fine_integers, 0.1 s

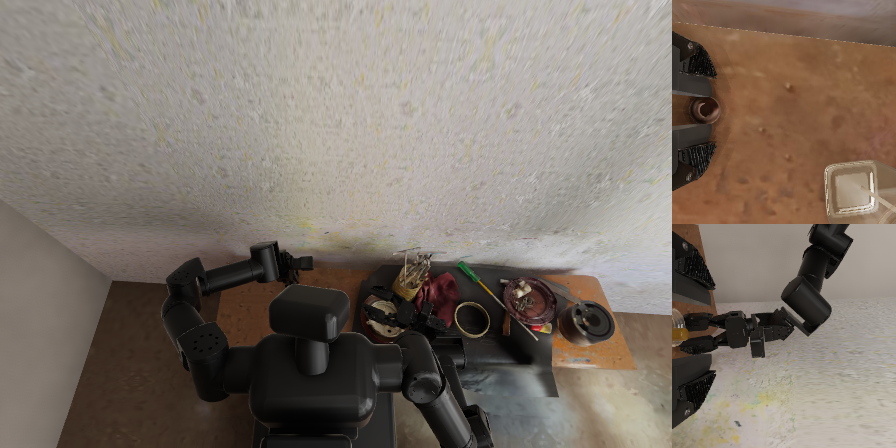R 279 -154 208, 41 91 7, 91 -41 -5, 45. L 405 116 16, -1 -22 -98, -100 0 1, 25. Camera -125 -49 1398, 51 0 -86, 0 -100 0
27853,-15398,20847,-14646,-8985,-15202,4505,40520,11628,1590,20998,-21030,2183,2459

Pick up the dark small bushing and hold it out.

27672,-14779,21164,-14692,-8403,-14709,4642,41135,12058,5048,20836,-20857,2848,16
